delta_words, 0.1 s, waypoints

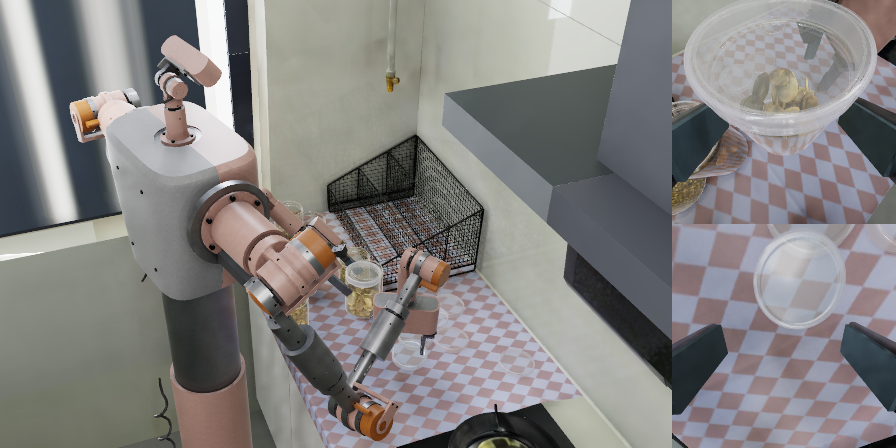R 159 1280 1360, 2 99 14, 99 0 -13, 78. L 37 1169 1473, 72 65 -24, -31 0 -95, 77. Camera 1354, 0 56 83, 100 0 0

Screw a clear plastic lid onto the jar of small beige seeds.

R right 9 down 10 near 12 tipaway 1 cw 7 open 1 L right 9 up 50 away 22 tipright 1 close 6
